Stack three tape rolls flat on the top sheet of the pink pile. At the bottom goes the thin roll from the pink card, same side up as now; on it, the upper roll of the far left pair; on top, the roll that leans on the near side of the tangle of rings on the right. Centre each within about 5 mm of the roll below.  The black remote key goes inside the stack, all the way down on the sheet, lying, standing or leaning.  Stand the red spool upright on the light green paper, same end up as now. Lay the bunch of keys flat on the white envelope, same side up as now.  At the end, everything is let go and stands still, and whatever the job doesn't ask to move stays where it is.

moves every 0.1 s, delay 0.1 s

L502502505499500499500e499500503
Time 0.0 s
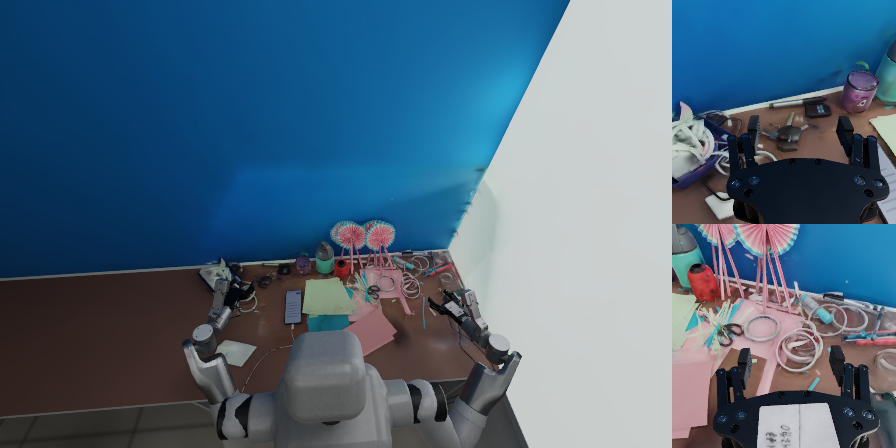C548 R599746376458529586590502543070e586763262 L408741389517525595598502481070e425770269

L508510518498501496500e498500513
L518519535495502492500e496499525
L529530549491503490500e494497537
L540538557487505491500e492493546
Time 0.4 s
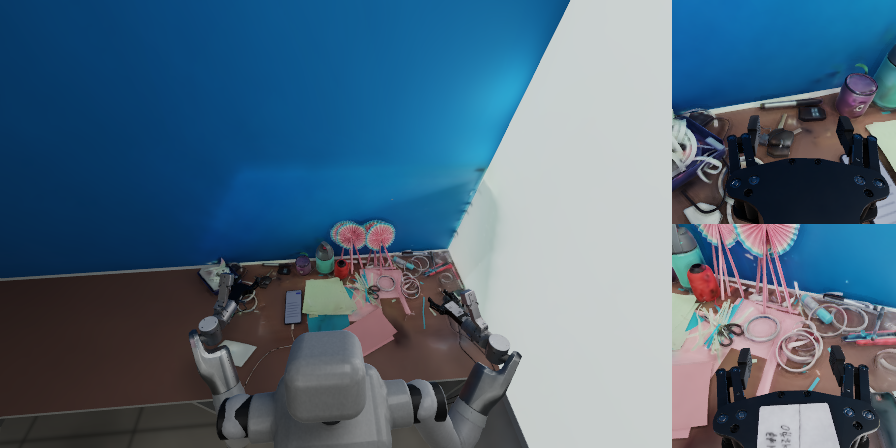C548 R599746376458529586590502543070e586763262 L413747399520529594598494481070e423770276

L548546559483506495500e492489551
L549551555481505500500e491484554
L544554546480504506500e491480552
L531554535479503511500e492477548
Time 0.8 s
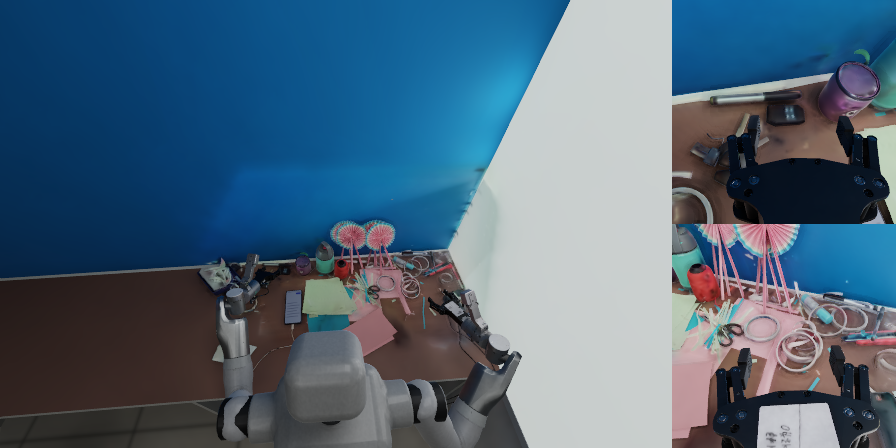C548 R599746376458529586590502543070e586763262 L430767421526550583596484479070e420765295

L517548525481501514500e493476543
L503538517484500515500e494477535
L495528510488499513500e495481526
L493515506493499509500e497488515
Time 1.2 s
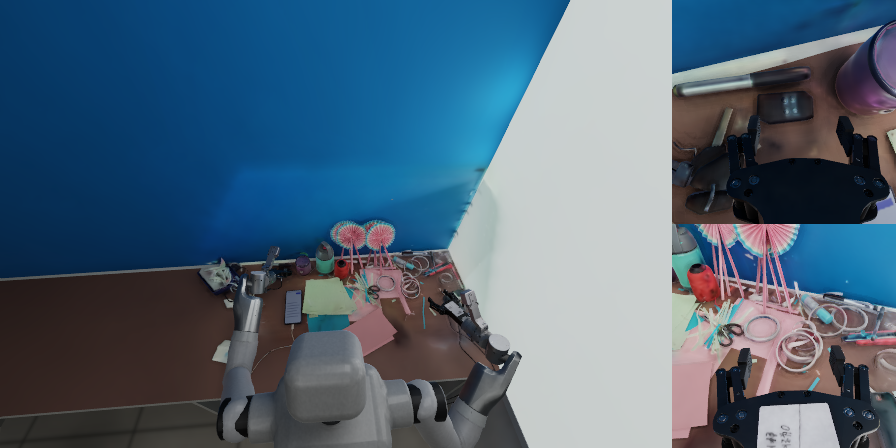C548 R599746376458529586590502543070e586763262 L435786430516573566598496481070e418757310

L496506502497500504500e498494506
hold
hold
hold
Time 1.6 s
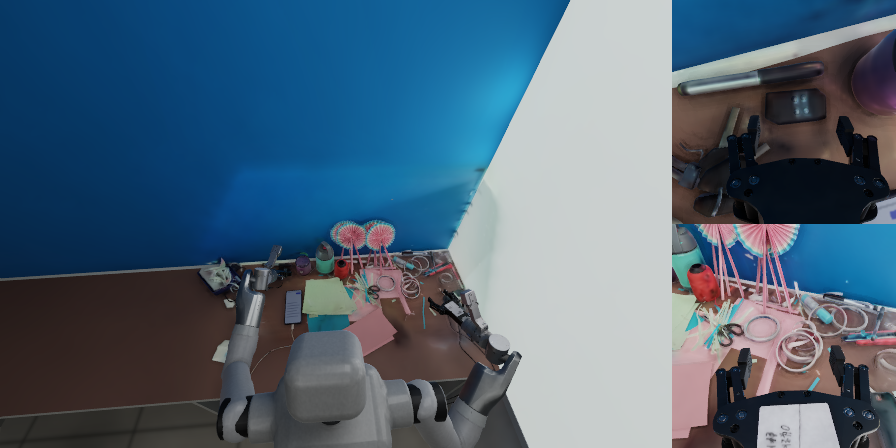C548 R599746376458529586590502543070e586763262 L434789431511577563598500482070e417754314

hold
L500505505
L501510509
L502509507
L503507505
L502506506
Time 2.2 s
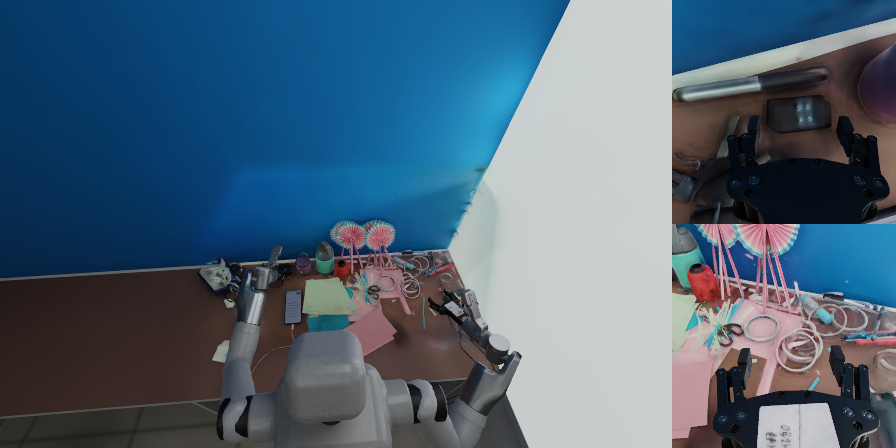C548 R599746376458529586590502543070e586763262 L434792433511577563598501482070e418753315

L502506505
L502505504
L502505504
L503505504e496495504
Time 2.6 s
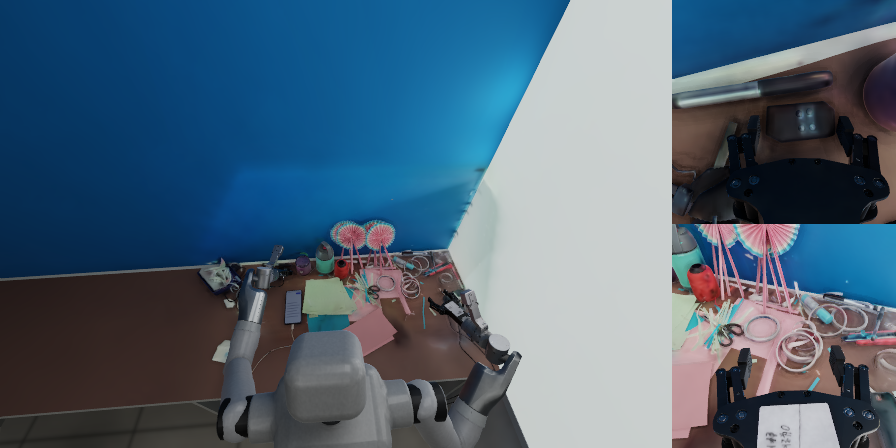C548 R599746376458529586590502543070e586763262 L434794435511577563598501482070e418752316

L502504504e495495503
L499503503
L500503502
L501502502500500500480
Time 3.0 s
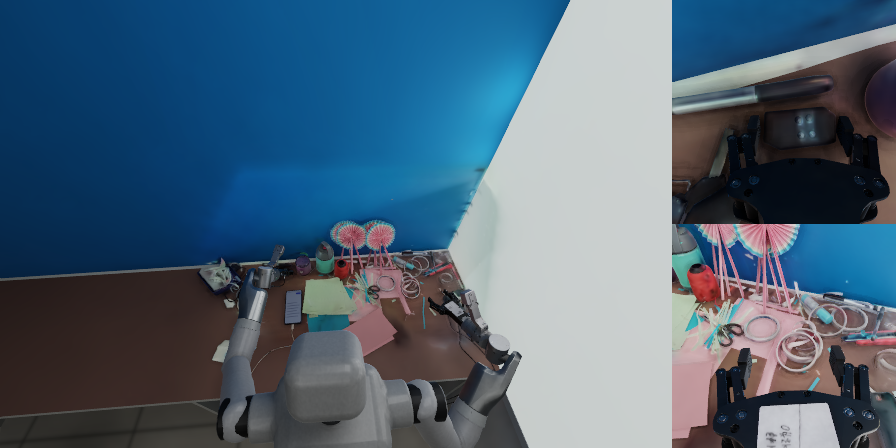C548 R599746376458529586590502543070e586763262 L434795437511577563598501482070e417751317

L501501501500500500480
L501500500500500500487
L501500500500500500487
L501500500500501500487
hold
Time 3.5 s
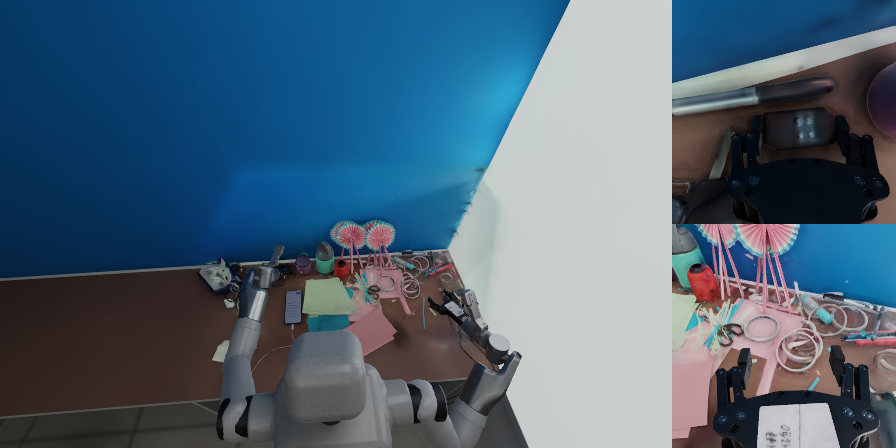C548 R599746376458529586590502543070e586763262 L435796437511577563598501482064e417751318

hold
hold
hold
L500494500
L500488500
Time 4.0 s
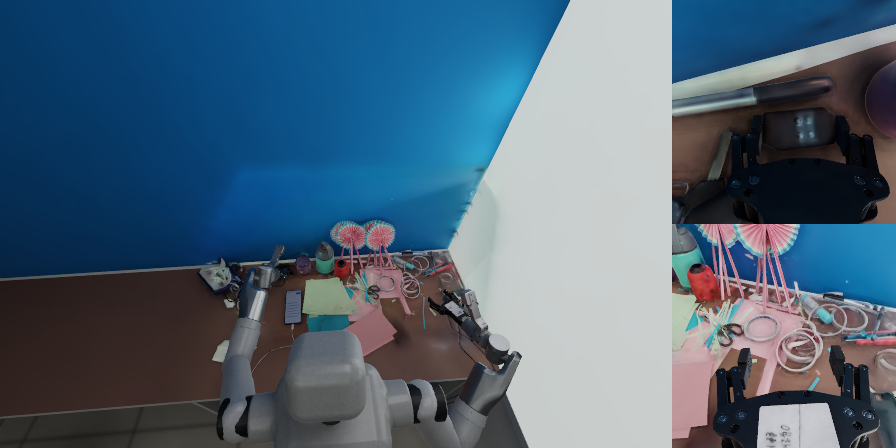C548 R599746376458529586590502543070e586763262 L435796437511577563598501481064e417751317

L500479490
L499474479
L499474473
L499474472
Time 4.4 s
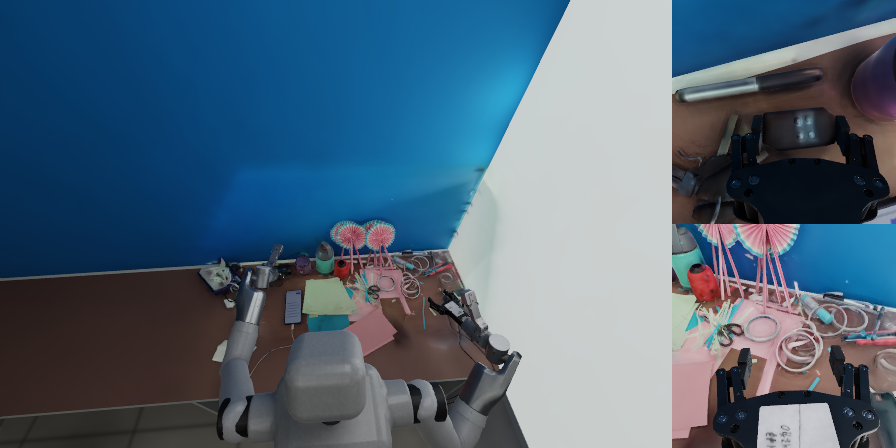C548 R599746376458529586590502543070e586763262 L435788431511577563598501481064e414752314

L499473471
L495474468e455481482
L496483480e474487489
L497494495
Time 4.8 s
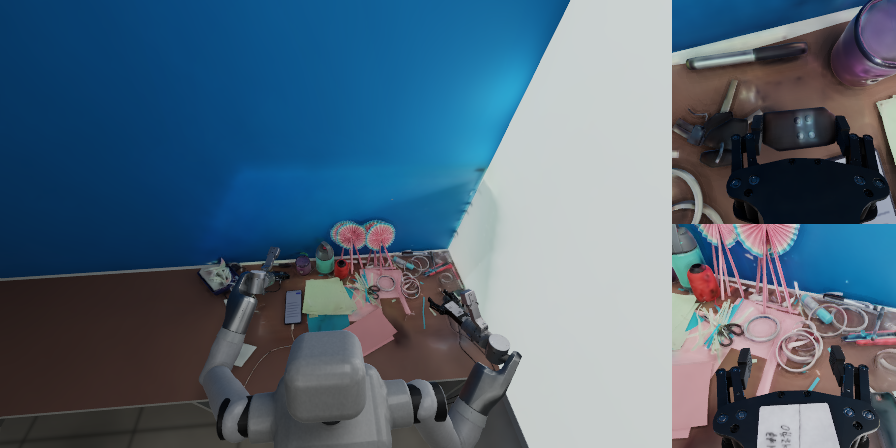C548 R599746376458529586590502543070e586763262 L434778420512577563598500482064e403749308

hold
hold
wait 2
L506498501e501501501
L519494503502502499490e503500504
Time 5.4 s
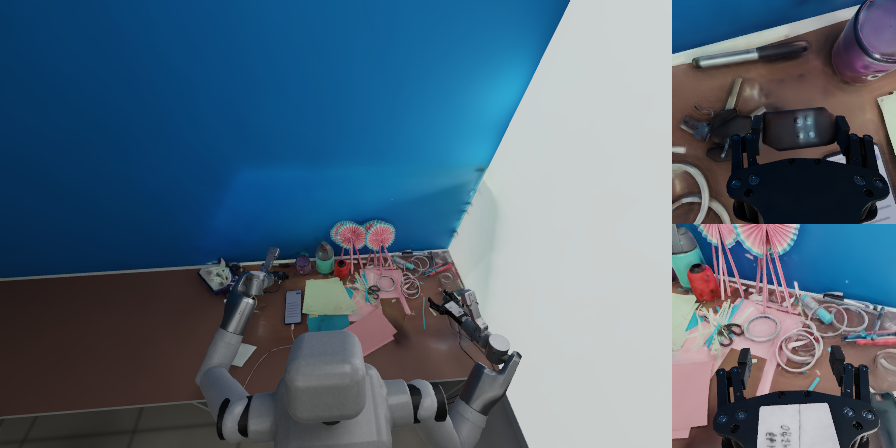C548 R599746376458529586590502543070e586763262 L434777420511577563598501481064e401748308

L540489506505506497490e506499508
L560484507506509496490e508497513
L578480504507511494490e511494518
L590476499508513494490e513492522
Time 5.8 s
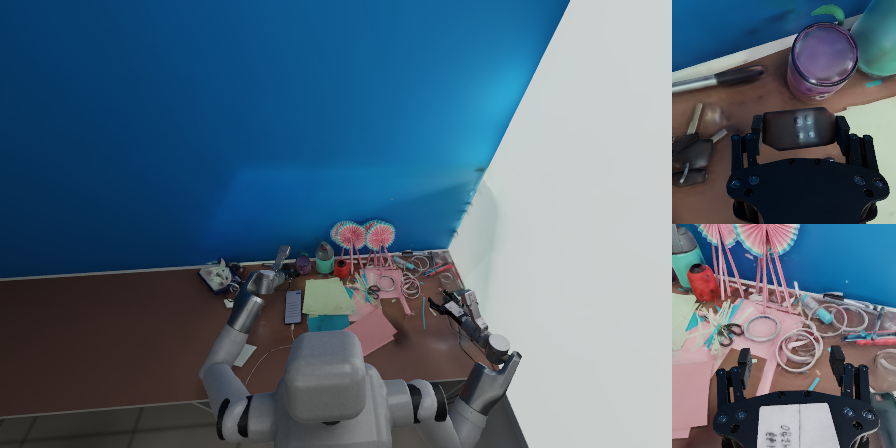C548 R599746376458529586590502543070e586763262 L452773422520572567596498473064e404747312

L599475490507514494490e516489524
L604475480506515494490e518486527
L605479470505515494490e519484527
L601485459504515495490e520481528
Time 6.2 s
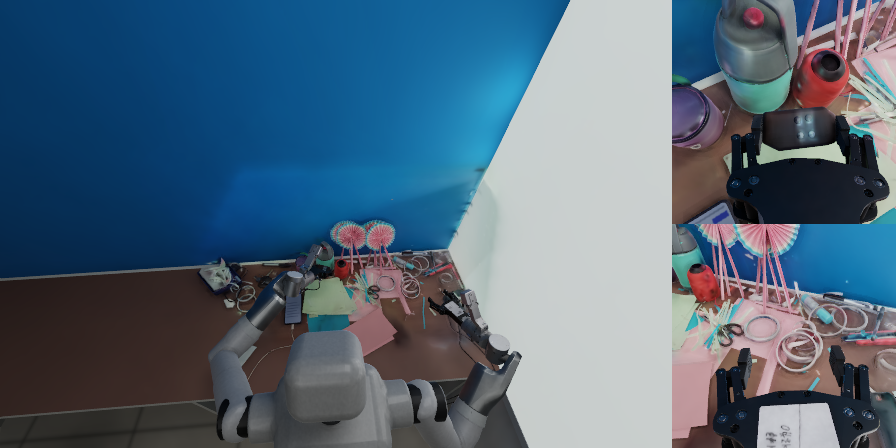C548 R599746376458529586590502543070e586763262 L492763417540562567589491456064e410742321

L593493449502514497490e521478527
L581502443500513500490e522476526
L568512439498512502490e522474525
L551521438497510504490e521473522
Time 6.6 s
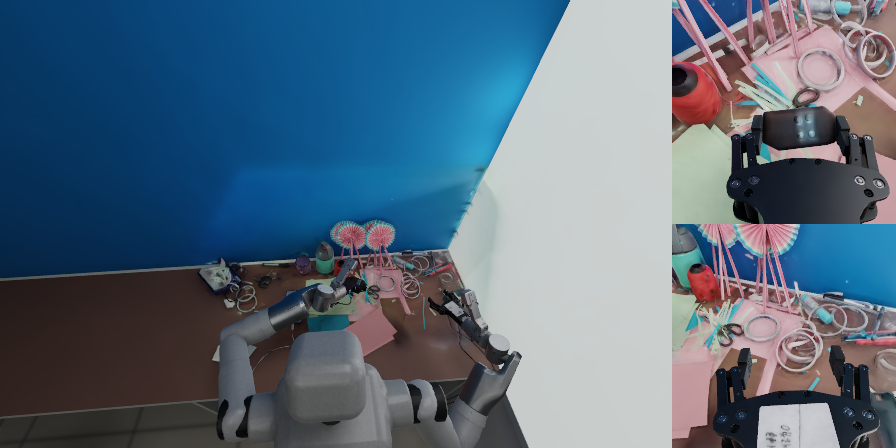C548 R599746376458529586590502543070e586763262 L527762397554560560579488441064e418734332

L534528441497507507490e520473519
L520533447497505509490e520473517
L507536454497504510490e518475514
L495535463497502511490e516477511
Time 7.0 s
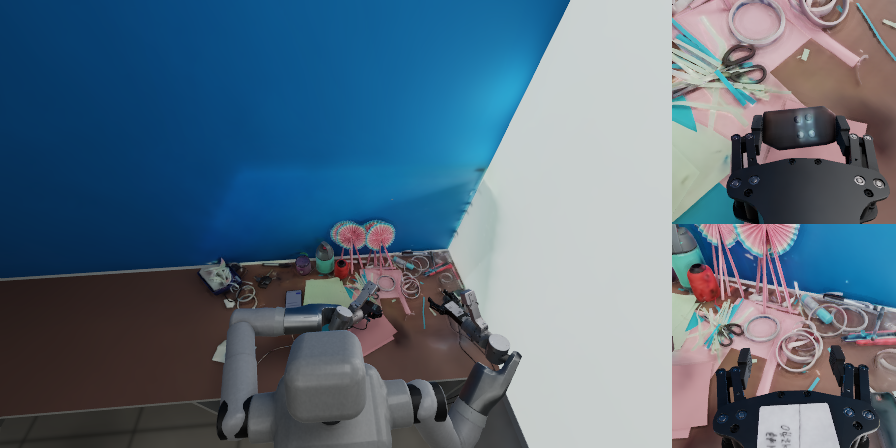C548 R599746376458529586590502543070e586763262 L540774375553567552575491435064e426723339

L488532471498500511490e514479509
L487526479499500509490e512483506
L488520485500500507490e508488504
L491511492500500504490e505492502
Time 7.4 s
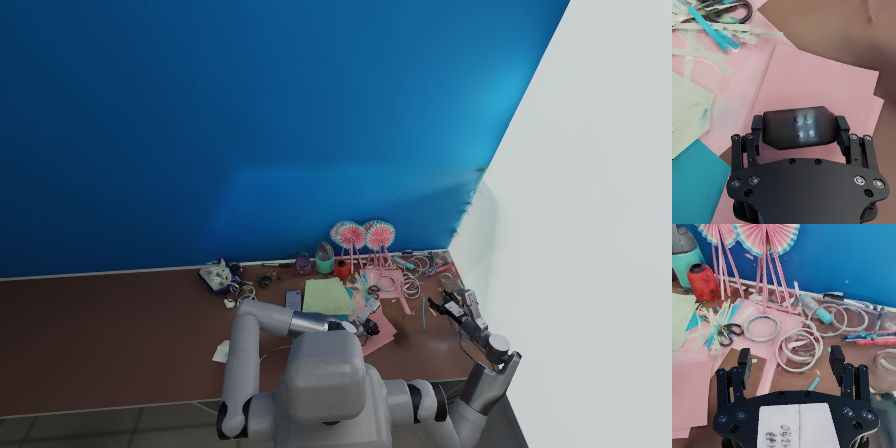C548 R599746376458529586590502543070e586763262 L536786364543575549576499435064e431716342

L496504496e502496501
L500501499
hold
hold
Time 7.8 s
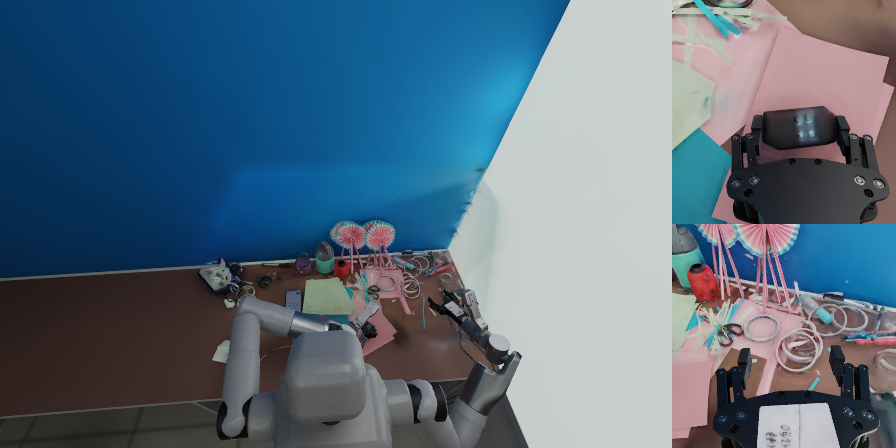C548 R599746376458529586590502543070e586763262 L534788363541576549576500435064e431714343

hold
L501505499
L501510499
L501511499
L500507499
L500505499
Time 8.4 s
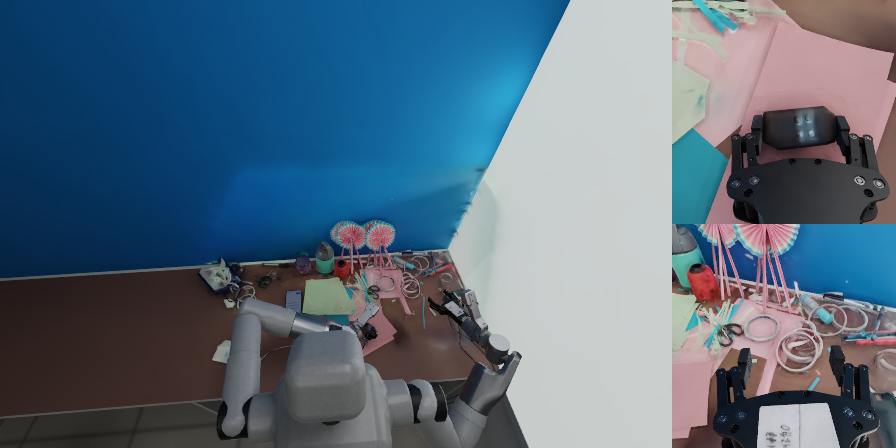C548 R599746376458529586590502543070e586763262 L534791363541577549576500435064e432716343

L500506500
L500507500e499512497
L500505499e499512497
L500505499
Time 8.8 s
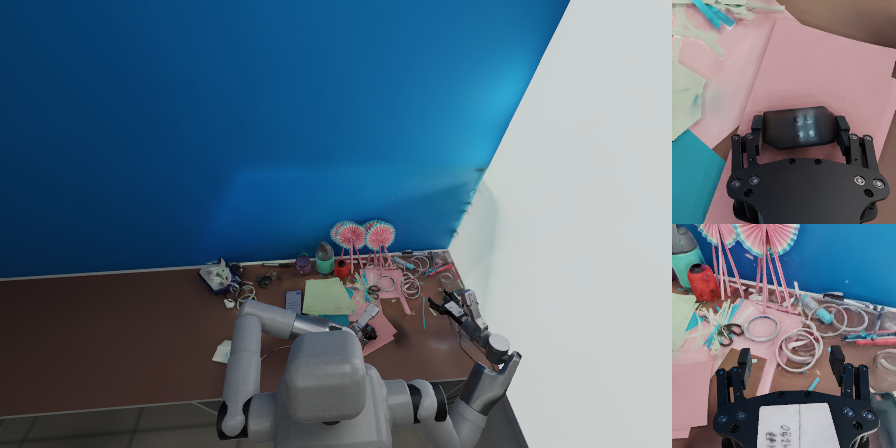C548 R599746376458529586590502543070e586763262 L534793363542577549576501435064e432718342

L500505501
L500503501
hold
hold
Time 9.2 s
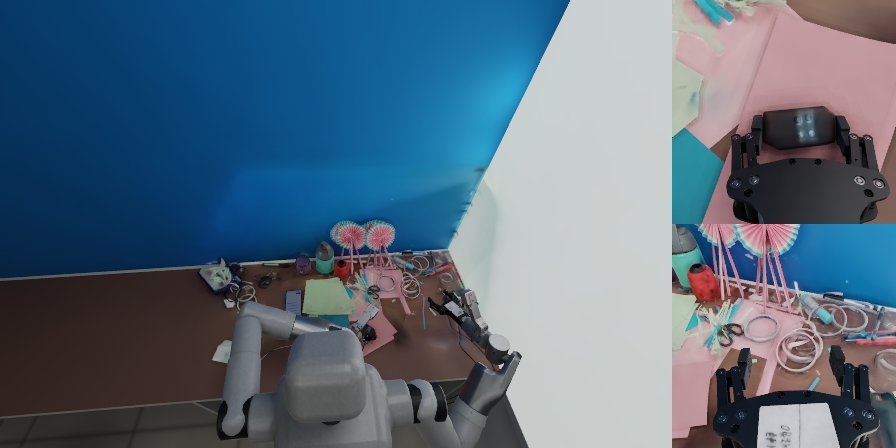C548 R599746376458529586590502543070e586763262 L534794363541577549576500435064e432719342

hold
L501501499500500500514
L501501499500500500507
L500500499500500500505
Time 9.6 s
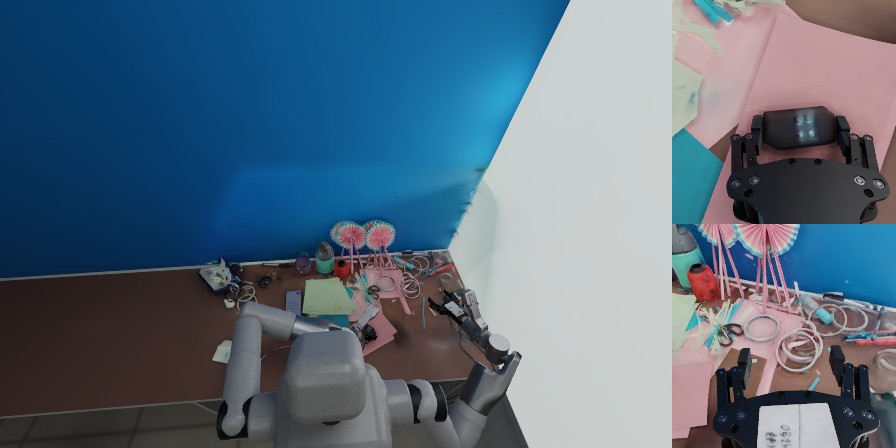C548 R599746376458529586590502543070e586763262 L535794363542577549576500435066e432720342

hold
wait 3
L500496500
L500491500
L500473501500500500493
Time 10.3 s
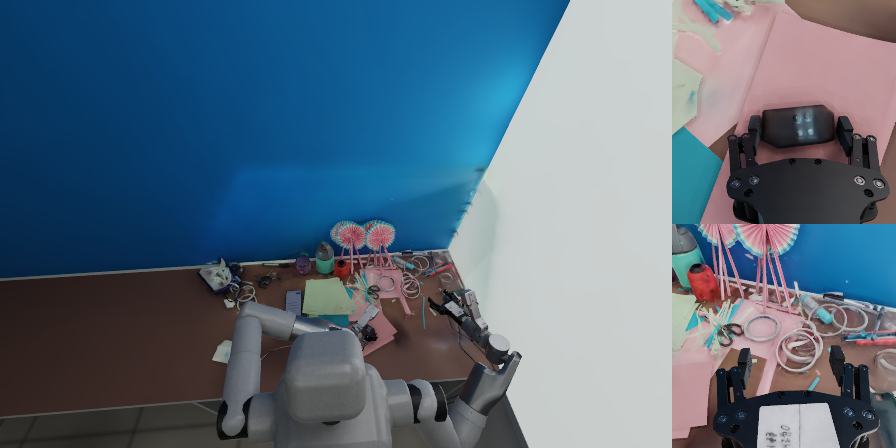C548 R599746376458529586590502543070e586763262 L534794362541577549576500435069e432719342

L501458501500500500493
L503468503501500499495
L502487502
hold
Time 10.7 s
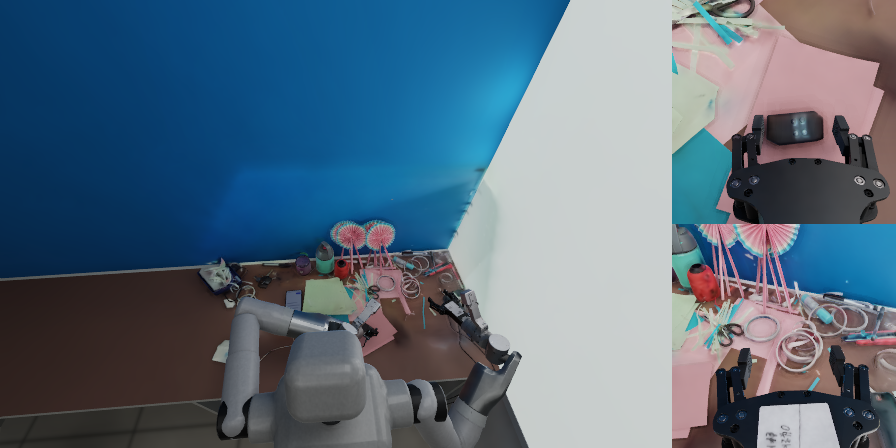C548 R599746376458529586590502543070e586763262 L535783363541577549576500436063e431714343

hold
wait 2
L491501513500495501500e497499500
L465506547499481502500e487497498
L425510587498463502500e474494495
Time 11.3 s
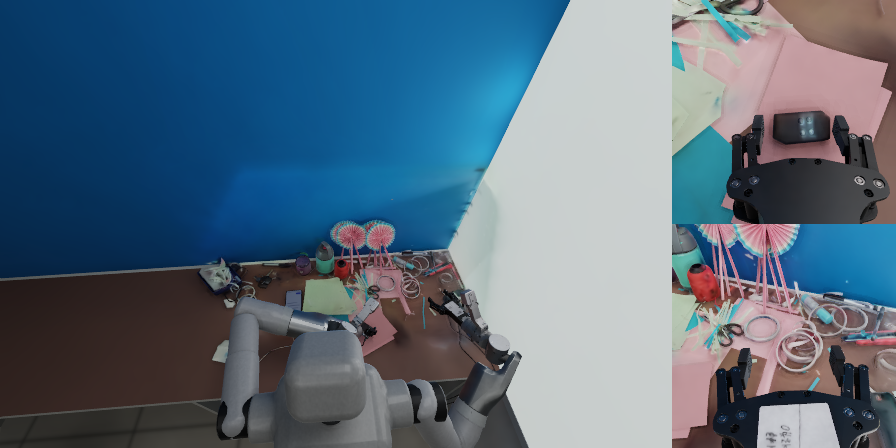C548 R599746376458529586590502543070e586763262 L531784367537577551580501441063e429714342

L381510611498448502500e463491492
L416504571500466502500e475494494
L397500563500462502500e474493492
L353500564498445499500e466491487
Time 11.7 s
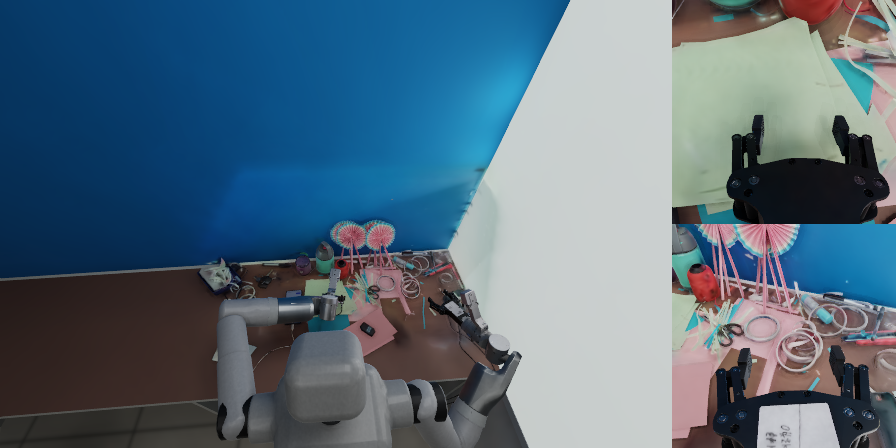C548 R599746376458529586590502543070e586763262 L494787399503580560600502493063e418711340

L383497550500459501500e473493489
L390494528500462500500e476494489
L373494514499453497500e473493486
L363490508500452499500e471492483
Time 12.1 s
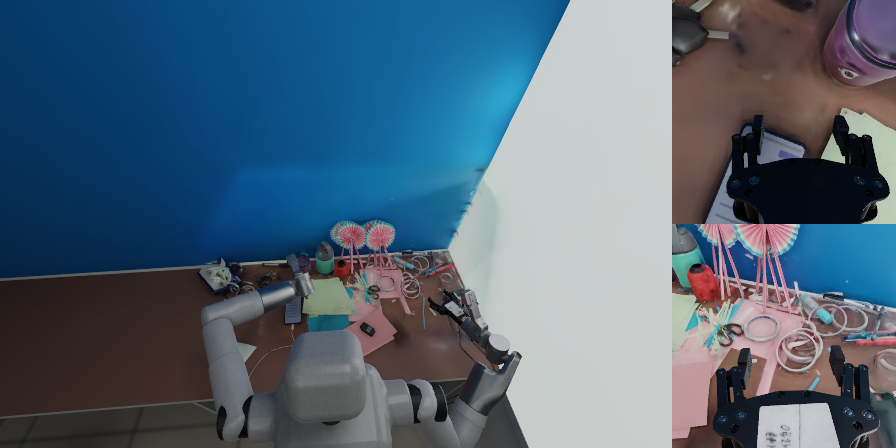C548 R599746376458529586590502543070e586763262 L444787415467582548584502554063e408709336

L419492499501471499500e483495489
L470496499501489499500e493498496
L495499500
hold
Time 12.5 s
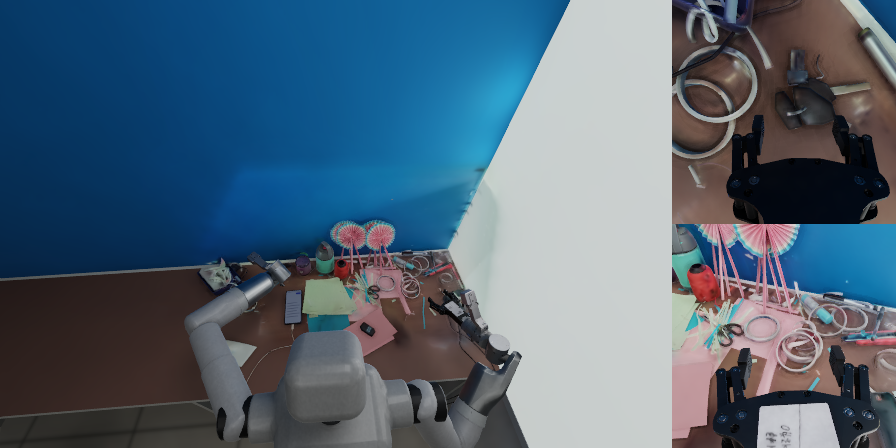C548 R599746376458529586590502543070e586763262 L415784415453582534559501580063e401707331

hold
hold
L493503507500501500473
L486506512500501500473
L481508513500500500483
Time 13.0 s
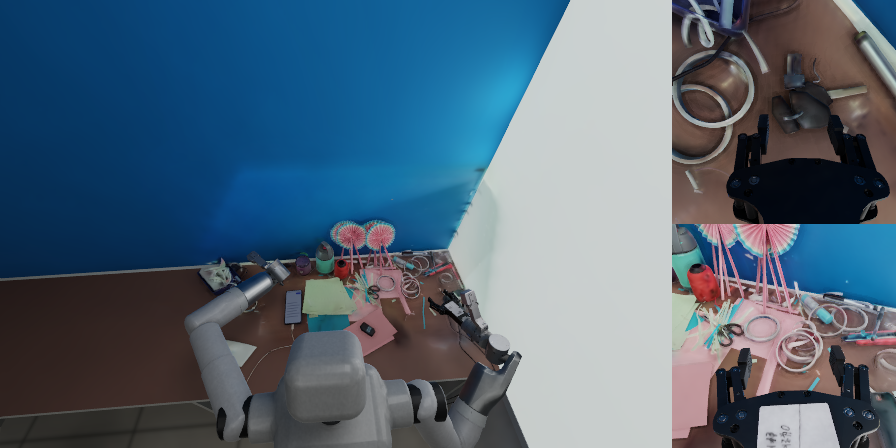C548 R599746376458529586590502543070e586763262 L413785417454582534560500580047e401707331

L482508512e501518498
L483509511e502521498
L485512509
L491508506
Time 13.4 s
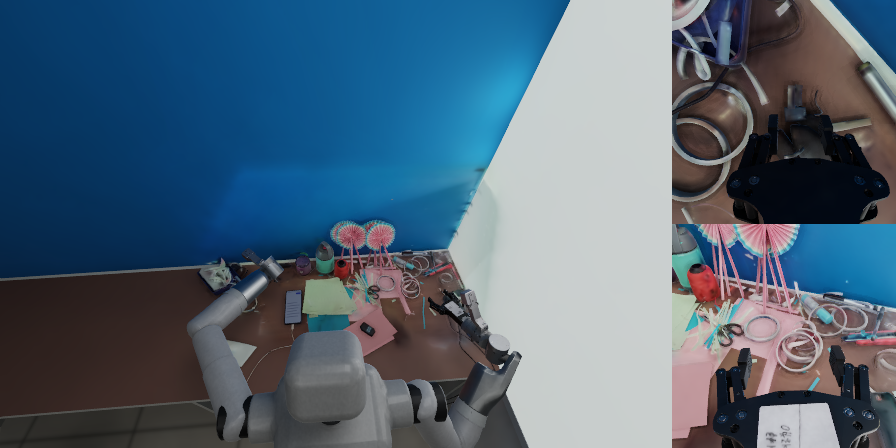C548 R599746376458529586590502543070e586763262 L406788423454582535560500580037e402712331

L495508503
L497511502e503515498
L497511501e502516498
L500512499
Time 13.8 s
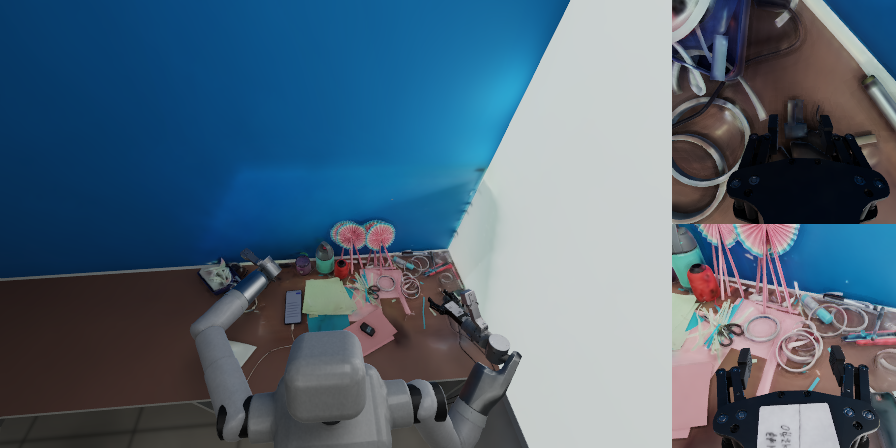C548 R599746376458529586590502543070e586763262 L404790424454582535560500580037e403715331

L499509501
L498508501
L498507501
L499506500
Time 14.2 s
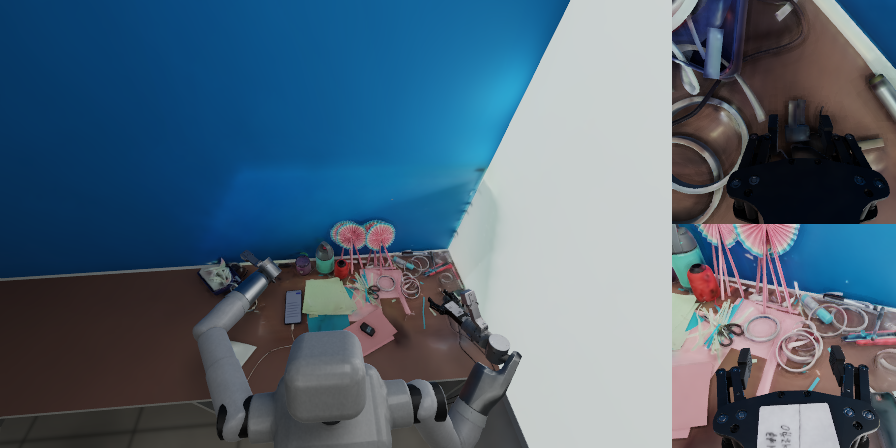C548 R599746376458529586590502543070e586763262 L403794425454582534560500580037e404718331

L499506500e502510498
L498507500e502511497
L500507498499500500471
L500503499499501500471
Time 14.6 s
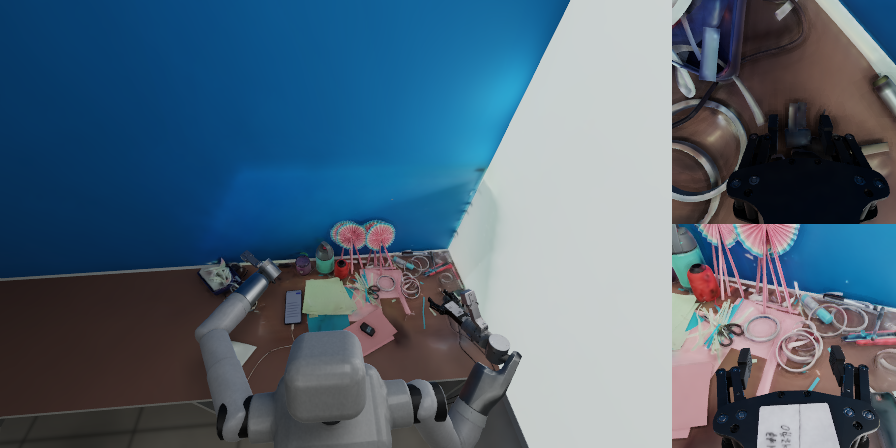C548 R599746376458529586590502543070e586763262 L403795425454582534560500580032e405721331

L501501500500501500481
L500501500500500500485
L500501500500500500485
L500501500500500500485
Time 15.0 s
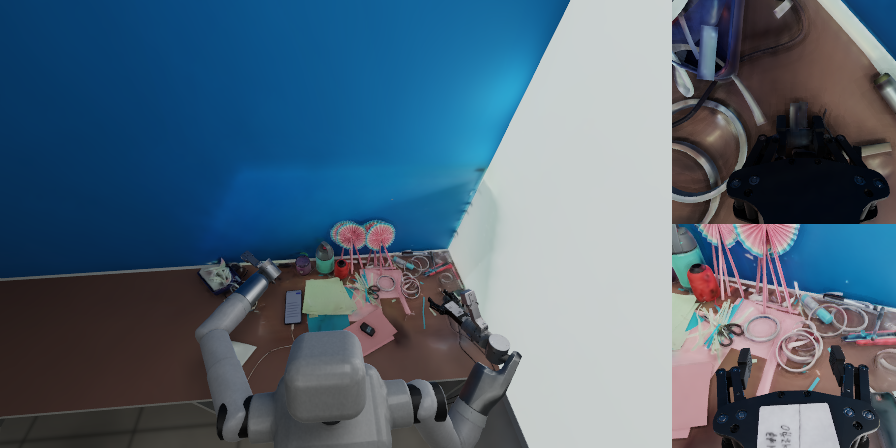C548 R599746376458529586590502543070e586763262 L403796425454582534561501579023e404721331

L500494499
L500488499
L499474493
L499464487
L499459485
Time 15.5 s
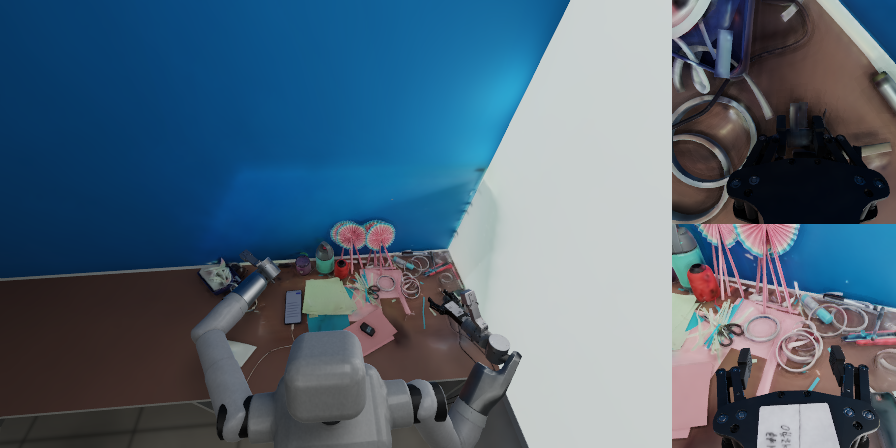C548 R599746376458529586590502543070e586763262 L403790422454582534561502579023e401718329

L500459484
L500474491
L498489499
L499500500
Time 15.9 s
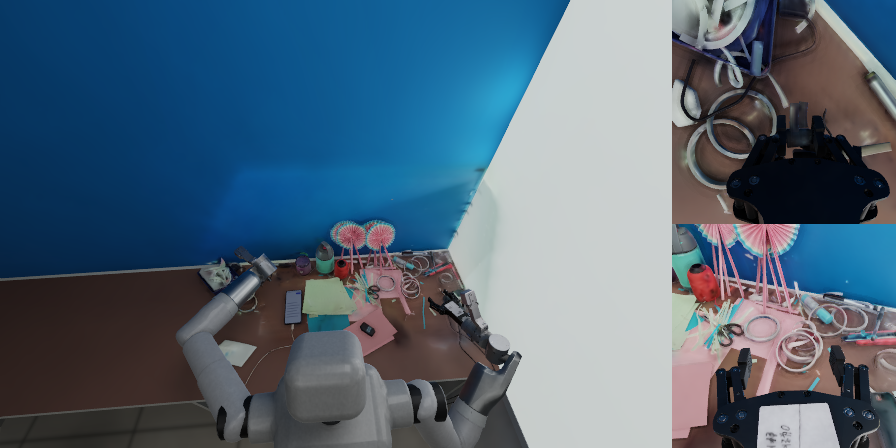C548 R599746376458529586590502543070e586763262 L403777418454582535561500579023e395713325

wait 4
L497499499e498499498
L489499497501502502490e492499493
L476499494503504504490e483497484
L465501489503506506490e476496475
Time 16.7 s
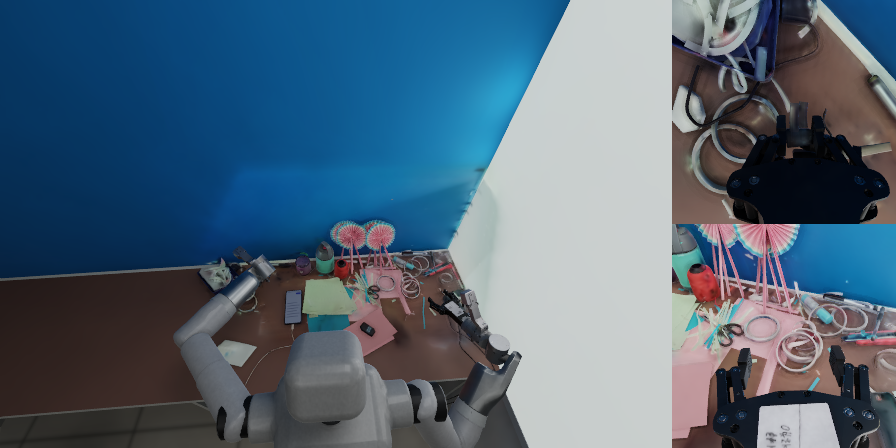C548 R599746376458529586590502543070e586763262 L400777417454581537563500578023e392712323

L458502481502508507490e471494467
L456504473502510507490e468493458
L456506464501511506490e467491450
L461509454499512505490e469489443
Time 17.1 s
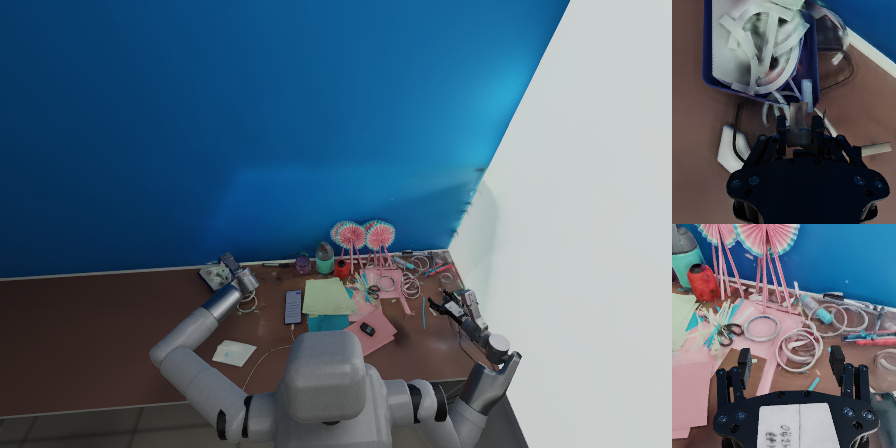C548 R599746376458529586590502543070e586763262 L384777410452575547572503569023e382710309

L468512446498513504490e474488438
L478514438497513502490e479487434
L487515432496512500490e486486432
L498514431495512499490e493485433
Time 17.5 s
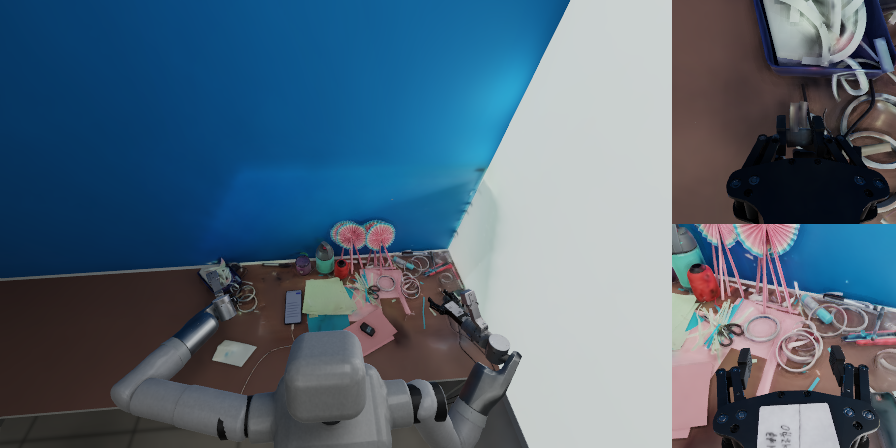C548 R599746376458529586590502543070e586763262 L374782389459574554584508553023e372705284

L507513430495511497490e499485435
L516511434495509495490e505485439
L520508440496508495490e509487445
L524504450498507494490e511489452
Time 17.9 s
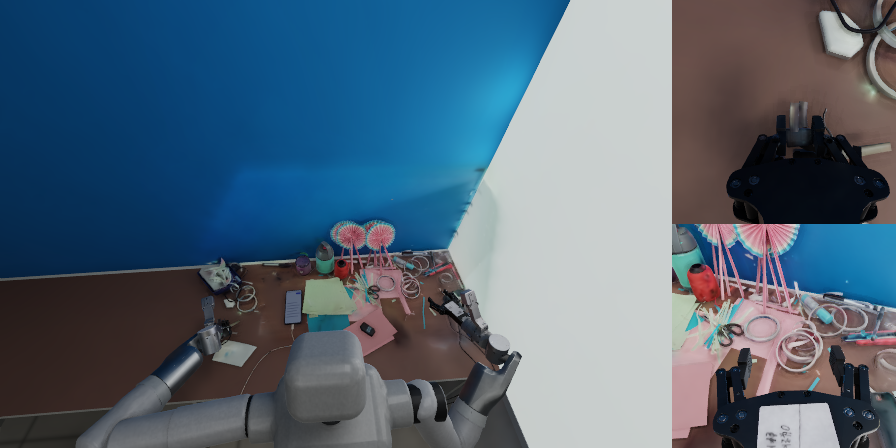C548 R599746376458529586590502543070e586763262 L378787362472579555592506539023e372699260

L522502460498505495490e512491461
L518501470498504496490e510493473
L511499483499502497490e507496484
L503500492e503498493
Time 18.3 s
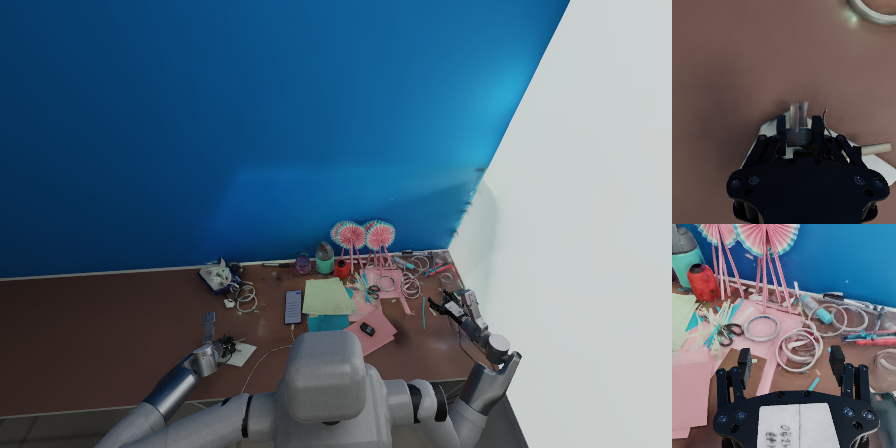C548 R599746376458529586590502543070e586763262 L386787348481582554595501532023e376696246

L501500498
hold
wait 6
L500506499
L501510498
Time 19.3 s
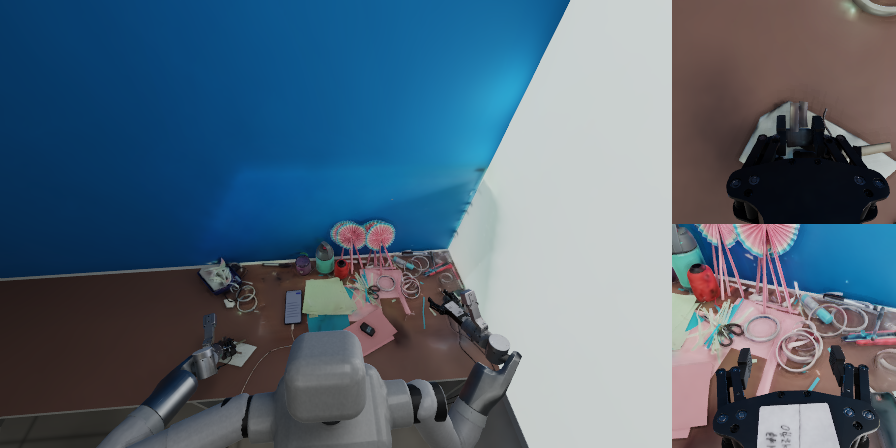C548 R599746376458529586590502543070e586763262 L387787347482582554595500532023e376696244

L502513496
L501510497
L501509498
L500508499
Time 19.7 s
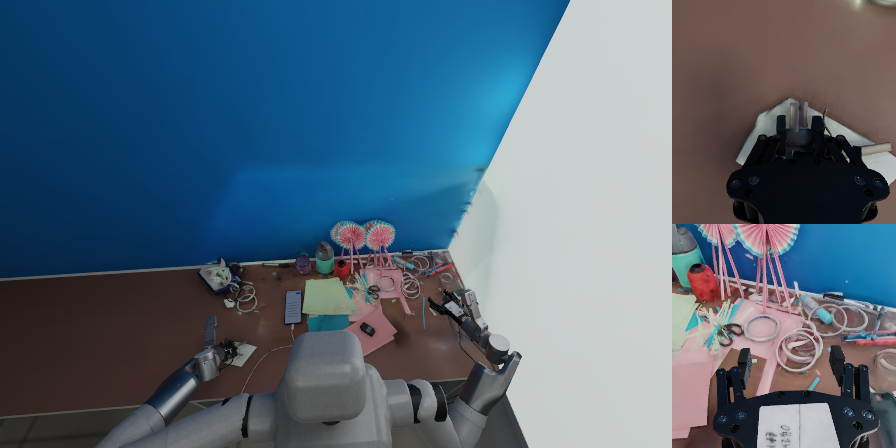C548 R599746376458529586590502543070e586763262 L387791346481582554595500532023e376696246

L501507499
L500507499
L500507500
L500505500
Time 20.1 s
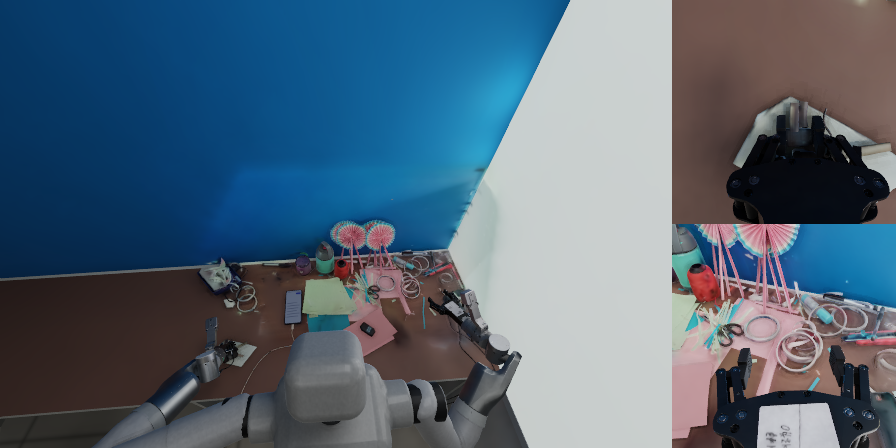C548 R599746376458529586590502543070e586763262 L387794346481582554595500532023e375696247

L501503500
hold
hold
hold
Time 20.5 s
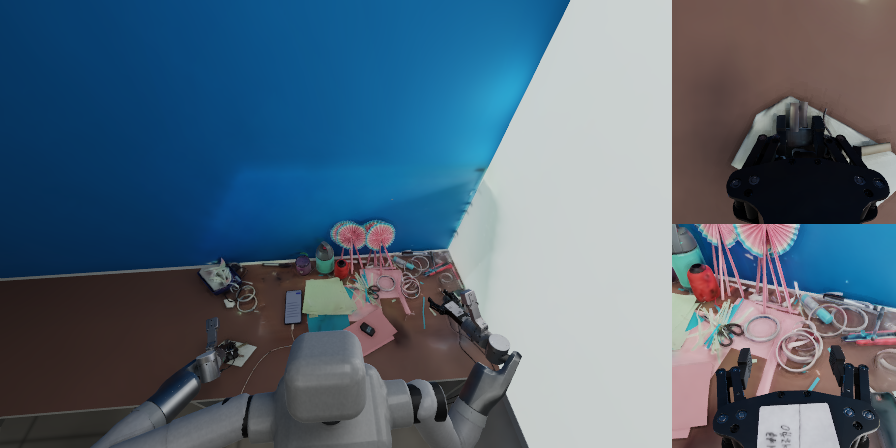C548 R599746376458529586590502543070e586763262 L387794346482582554595500532023e375696248

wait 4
L500500500500500500515
L500500500500500500515
L500500500500500500512
hold
